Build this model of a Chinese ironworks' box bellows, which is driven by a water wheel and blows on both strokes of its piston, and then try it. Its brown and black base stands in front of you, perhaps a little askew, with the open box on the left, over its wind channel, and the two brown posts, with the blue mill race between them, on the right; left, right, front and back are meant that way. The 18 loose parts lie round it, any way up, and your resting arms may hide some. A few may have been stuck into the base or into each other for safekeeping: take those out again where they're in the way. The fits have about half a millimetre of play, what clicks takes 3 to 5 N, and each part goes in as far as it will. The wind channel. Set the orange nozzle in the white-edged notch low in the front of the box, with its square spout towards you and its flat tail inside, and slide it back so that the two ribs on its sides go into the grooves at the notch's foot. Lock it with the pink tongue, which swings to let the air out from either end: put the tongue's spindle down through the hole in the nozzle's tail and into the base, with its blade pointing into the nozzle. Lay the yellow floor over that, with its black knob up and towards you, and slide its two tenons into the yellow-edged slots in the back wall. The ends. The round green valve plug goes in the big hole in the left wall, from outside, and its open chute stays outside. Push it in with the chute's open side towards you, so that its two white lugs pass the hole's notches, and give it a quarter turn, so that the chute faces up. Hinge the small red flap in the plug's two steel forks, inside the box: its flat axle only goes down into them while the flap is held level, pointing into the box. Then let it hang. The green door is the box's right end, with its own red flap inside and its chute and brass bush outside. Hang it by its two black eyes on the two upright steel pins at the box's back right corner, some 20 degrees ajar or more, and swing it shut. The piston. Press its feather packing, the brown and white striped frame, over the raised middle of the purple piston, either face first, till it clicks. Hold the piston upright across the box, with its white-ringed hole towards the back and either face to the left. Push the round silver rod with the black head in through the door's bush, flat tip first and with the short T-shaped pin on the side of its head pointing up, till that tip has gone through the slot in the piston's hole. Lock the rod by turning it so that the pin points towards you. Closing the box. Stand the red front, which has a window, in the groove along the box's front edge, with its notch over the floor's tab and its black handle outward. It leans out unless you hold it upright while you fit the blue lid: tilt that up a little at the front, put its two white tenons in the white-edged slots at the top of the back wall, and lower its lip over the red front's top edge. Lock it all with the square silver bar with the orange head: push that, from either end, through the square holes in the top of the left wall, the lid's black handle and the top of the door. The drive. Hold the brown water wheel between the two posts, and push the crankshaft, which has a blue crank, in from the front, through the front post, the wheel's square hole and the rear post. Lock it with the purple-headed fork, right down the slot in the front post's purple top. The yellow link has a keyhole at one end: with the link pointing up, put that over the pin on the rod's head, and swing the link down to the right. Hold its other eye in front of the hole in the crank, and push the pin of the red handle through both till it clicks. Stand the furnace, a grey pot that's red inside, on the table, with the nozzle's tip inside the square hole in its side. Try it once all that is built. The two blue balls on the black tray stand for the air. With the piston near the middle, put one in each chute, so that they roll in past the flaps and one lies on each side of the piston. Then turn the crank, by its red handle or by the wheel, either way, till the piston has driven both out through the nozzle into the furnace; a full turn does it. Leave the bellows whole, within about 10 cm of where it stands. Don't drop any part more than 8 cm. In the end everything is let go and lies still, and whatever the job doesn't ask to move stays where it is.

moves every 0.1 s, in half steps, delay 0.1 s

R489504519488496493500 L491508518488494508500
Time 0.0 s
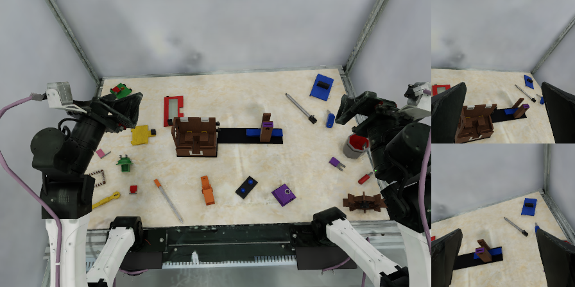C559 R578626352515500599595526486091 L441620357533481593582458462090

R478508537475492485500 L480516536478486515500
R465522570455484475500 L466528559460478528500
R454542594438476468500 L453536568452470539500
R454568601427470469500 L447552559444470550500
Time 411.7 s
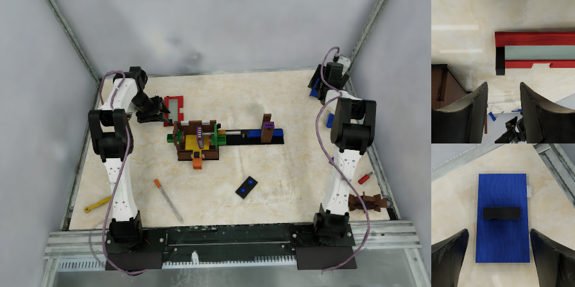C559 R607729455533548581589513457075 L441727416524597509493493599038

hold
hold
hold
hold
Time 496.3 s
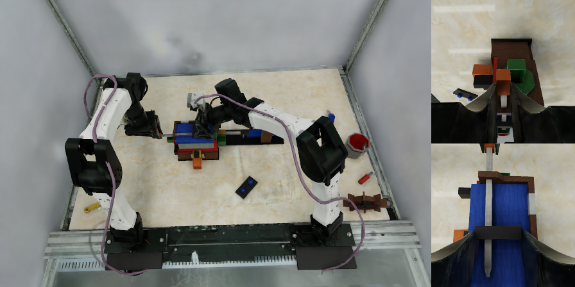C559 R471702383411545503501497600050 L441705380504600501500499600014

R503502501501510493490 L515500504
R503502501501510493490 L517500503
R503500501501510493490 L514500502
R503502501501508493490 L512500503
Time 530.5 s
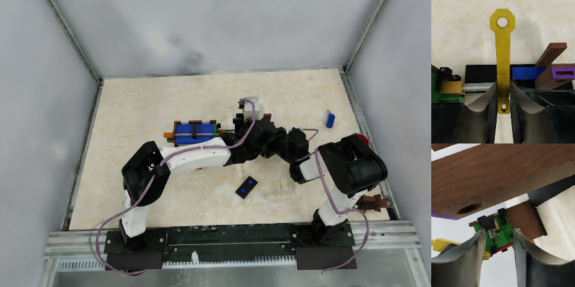C559 R523718386444532577500592462034 L517700387503538593600499497013

R489482523507504501500
R489484523507504501500
R489484523507504501500
R487484524505504502500
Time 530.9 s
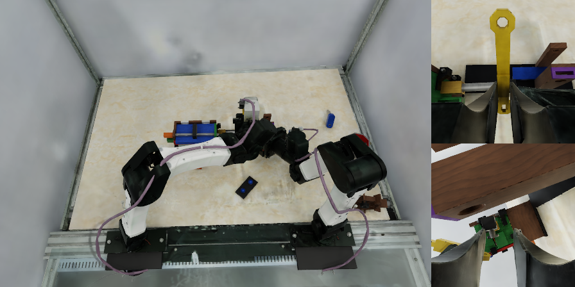C559 R523718387444531577500593463034 L517700387503538593600499497013

R489482523505504502500
R489484523505504502500
R490484520504504500500
R490484520504504500500
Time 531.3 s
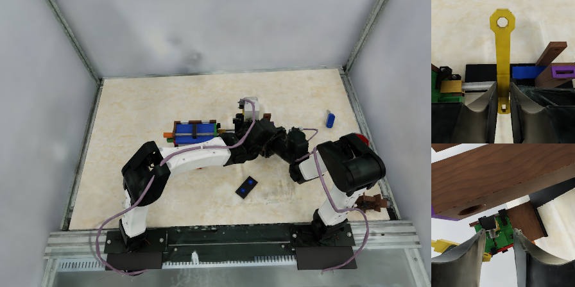C559 R522718387444531577500593463034 L516700387503538593600499497013

R490484520
R490484520
R490484520504504500500
R490484520
R490484520504504500500
R490484520
R490484520504504500500
R490484520504504500500
R490484520
R494482514504504500508
R496480511504504500508
R499478507504504500506
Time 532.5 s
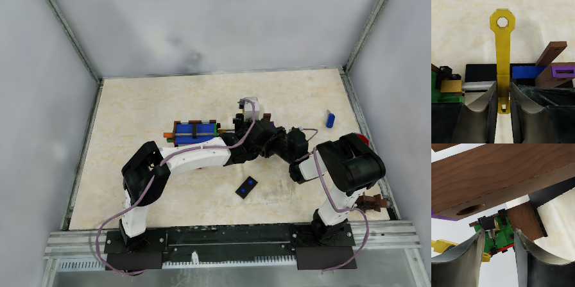C559 R522718387444532577500593462041 L516700387503538592600499497013

R503472505507504501500
R506472499507504501500
R506472499507504501500
R508478498505504502500
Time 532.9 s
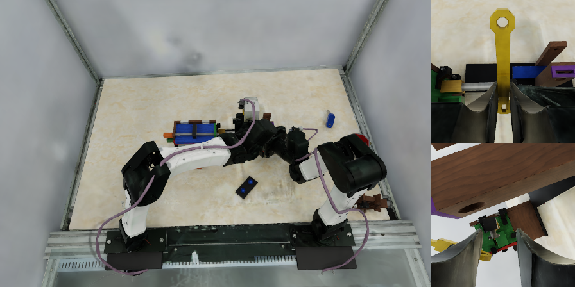C559 R522716387444530577500593464042 L516700387503538592600499497013

R507484496
R508488498
R506488499
R505486502
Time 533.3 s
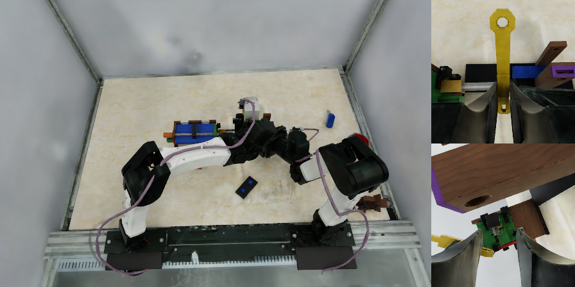C559 R523716386444530577500593464042 L516700387503538592600499497013

R504486500
R504486500
R505488502
R504496503
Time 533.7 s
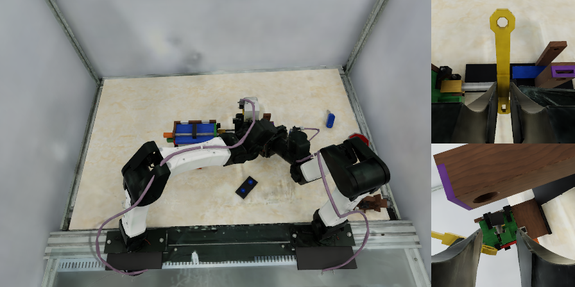C559 R523714386444528578499594466042 L516700387503538592600499497013

R503504501
R503508501
R503506501
hold
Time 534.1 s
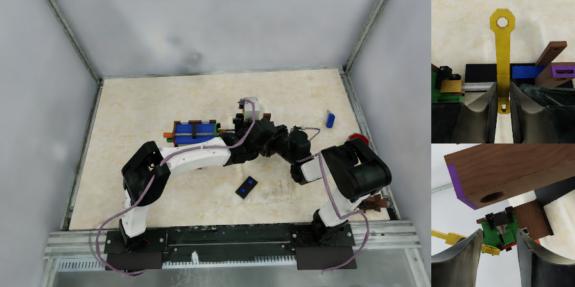C559 R523714386445528579499594466042 L516700387503538592600499497013

hold
R496504502
R495504507
R492504511
R492506515
R489506519
R486502522
R485494523
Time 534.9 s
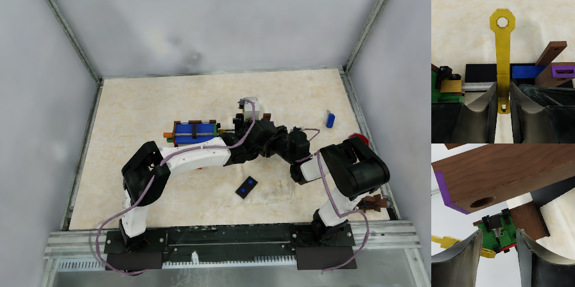C559 R523716387446530578500593464042 L516700387503538592600499497013

R486492520
R486492516
R487494515
R487494515
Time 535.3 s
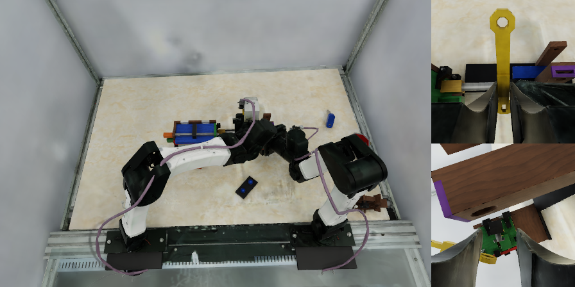C559 R523716388446530578500593464042 L516700387503538592600499497013

R489494514
R488494512
R490494512
R490492512
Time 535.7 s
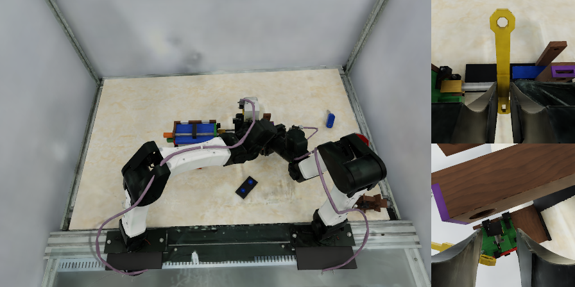C559 R522717389446531578500593464042 L516700387503538592600499497013

R492492511
R495490507
R496492502
R498494501
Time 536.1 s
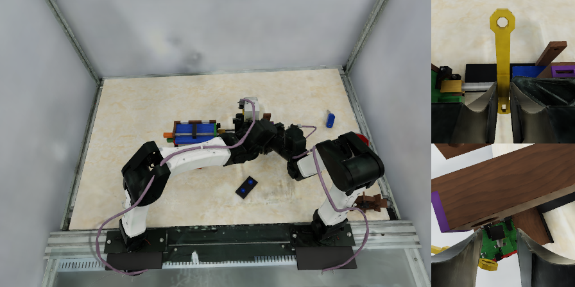C559 R521716390445530578499593464042 L516700387503538592600499497013

R498496501
hold
hold
hold
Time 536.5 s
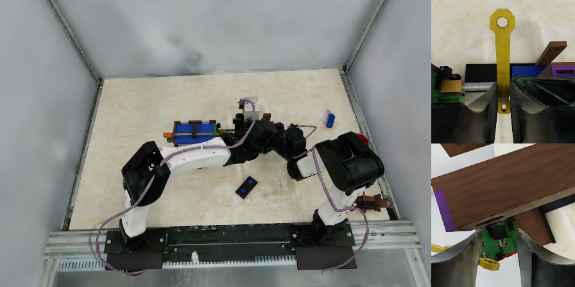C559 R521716390445529578499594465042 L516700387503538592600499497013

hold
R500500500500500500484
R500500500500500500484
R500500500500500500489
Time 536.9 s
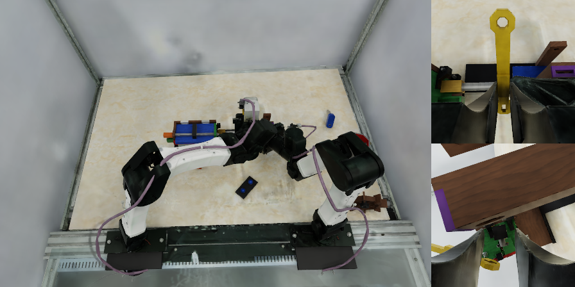C559 R521716390445529578499594465027 L516700387503538592600499497013

hold
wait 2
R500500500500500500493
R500500500500500500493
R500500500500500500495
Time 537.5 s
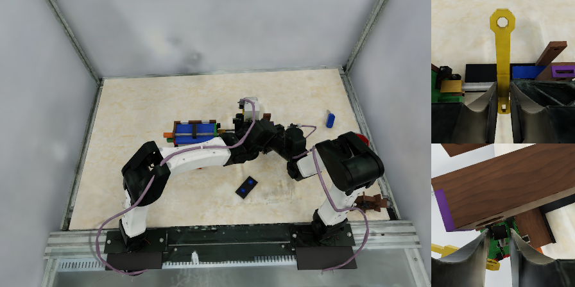C559 R521716390445529578499594465020 L516700387503538593600499497013

hold
hold
hold
R500500500500500500492
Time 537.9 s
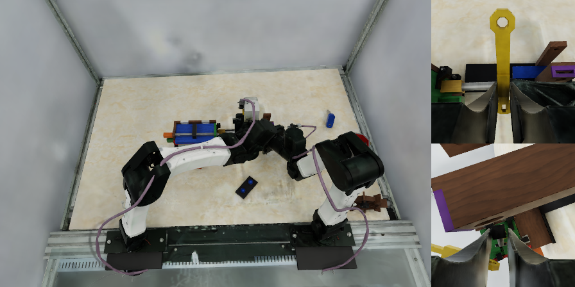C559 R521716390445529578499594465020 L516700387503538593600499497013

R500500500500500500492
R500500500500500500495
R500500500500500500495
R500500500500500500495
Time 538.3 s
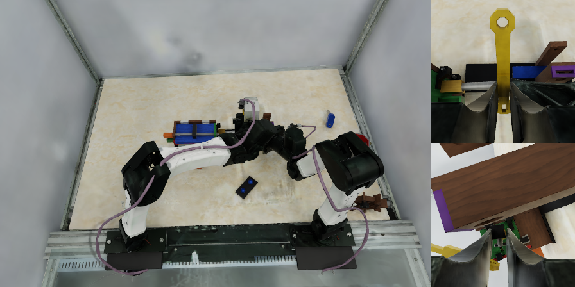C559 R521716390445529578499594465017 L516700387503538593600499497013

R500500500500500500483
hold
hold
hold
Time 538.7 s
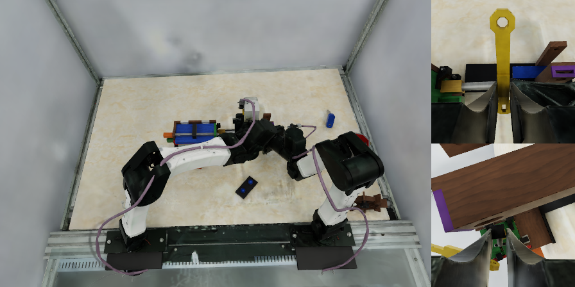C559 R521716390445529578499594465017 L516700387503538593600499497013

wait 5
L497504504
L497508508
L496510511500498500490
L496514515
L500514513
L501512511501498497490
L502506508
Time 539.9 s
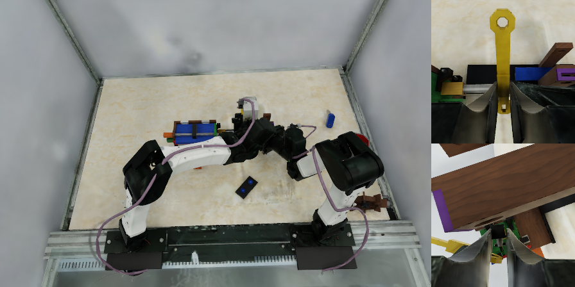C559 R521716390445529578499594465017 L515702388501538592600500499013

L504504507
L502502508
L501504506
L501504506
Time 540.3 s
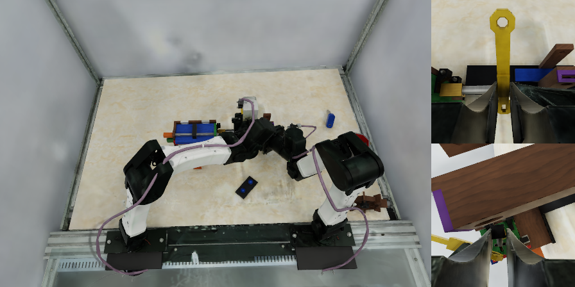C559 R521716390445529578499594465017 L515702389501538592600500499013

L502504504
L502504504
L502506504
L501506502
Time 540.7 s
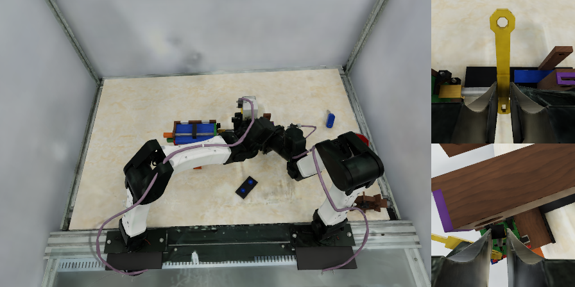C559 R521716390445529578499594465017 L516702390501537593600498499013

L500506500
L499506498
L499506498
L498506496
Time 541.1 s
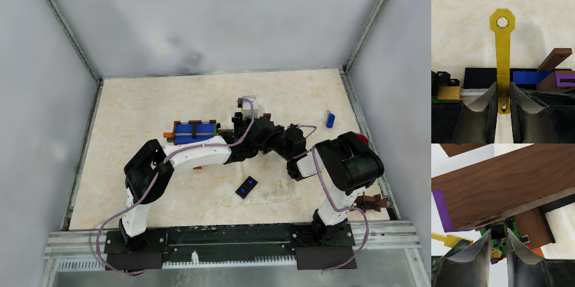C559 R521716390445529578499594465017 L516702390501537593600498500013

L498506496
L498506496
L498506496
L499504498
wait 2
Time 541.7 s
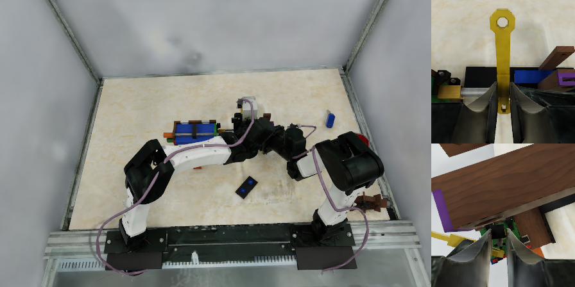C559 R521716390445529578499594465017 L515703390501537593600499500013

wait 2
L503500501
L504502503
L503502505
L503502505
L503504505
L504504507
